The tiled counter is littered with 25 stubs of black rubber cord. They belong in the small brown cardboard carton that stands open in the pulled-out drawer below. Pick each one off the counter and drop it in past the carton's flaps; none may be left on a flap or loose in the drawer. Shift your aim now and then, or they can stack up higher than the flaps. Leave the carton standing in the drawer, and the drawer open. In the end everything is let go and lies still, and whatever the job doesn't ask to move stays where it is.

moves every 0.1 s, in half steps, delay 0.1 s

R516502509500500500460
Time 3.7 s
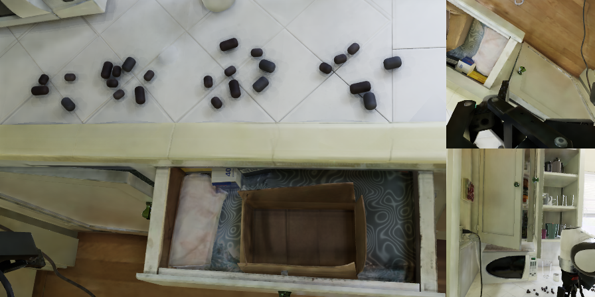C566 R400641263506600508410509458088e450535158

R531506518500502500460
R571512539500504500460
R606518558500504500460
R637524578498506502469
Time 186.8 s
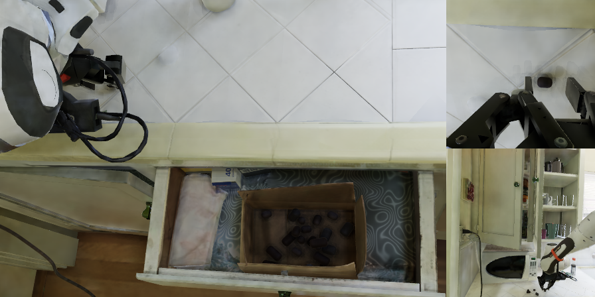C566 R409671338500598520400498507043e430547226

R503516514501504496500
R501510514501504496500
R501508512501504496500
R500510510499504496500
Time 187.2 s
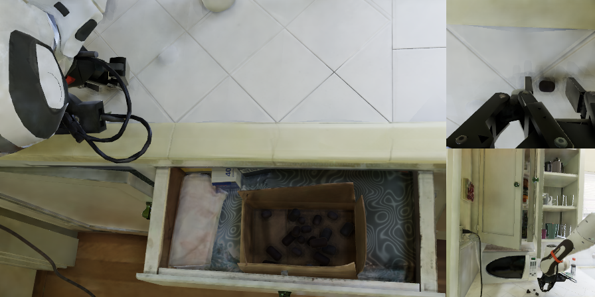C566 R409673338500598520400498507043e429548227

R500510510499504496500
R500510510
R501510506
R501506504
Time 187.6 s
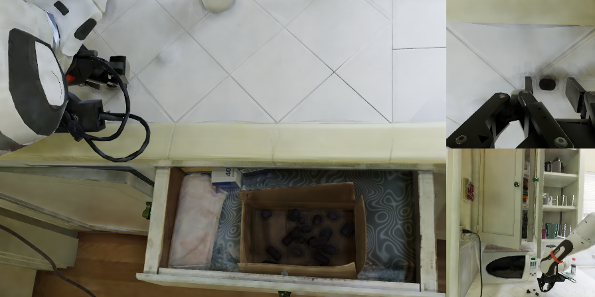C566 R410673339501598521400499509043e429549228

hold
hold
R501496496
R501496494
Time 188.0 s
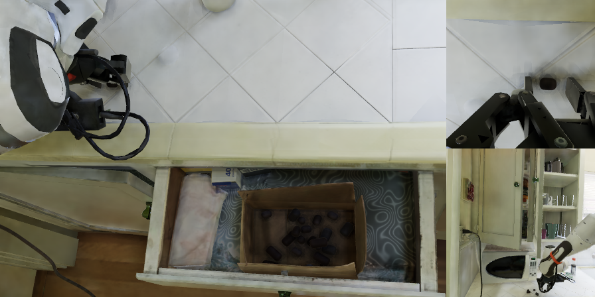C566 R409674340502598521400500509043e428550229

R501498494
R501498494
R501496496
R501496496
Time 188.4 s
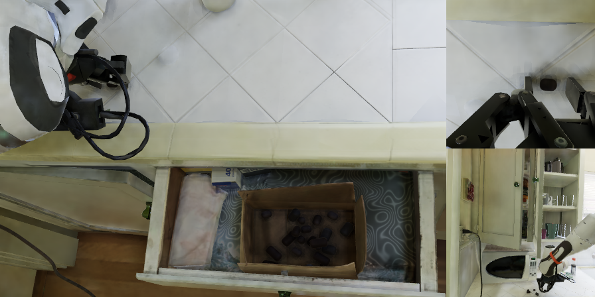C566 R410674340502598520400500509043e428550229

R501496496
R502496498
R502496498
R502496498
R500496498
R499498496
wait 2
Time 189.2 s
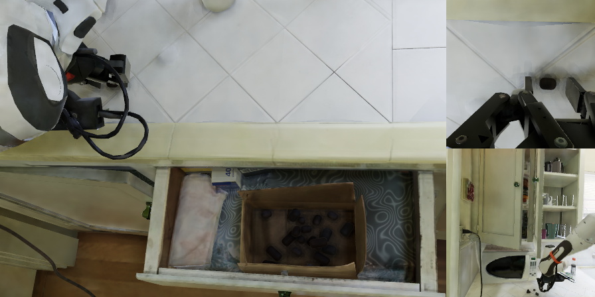C566 R409674340502598520400500509043e428550229

hold
hold
R502502498500500500460
R502500498500500500460
R502500498500500500462
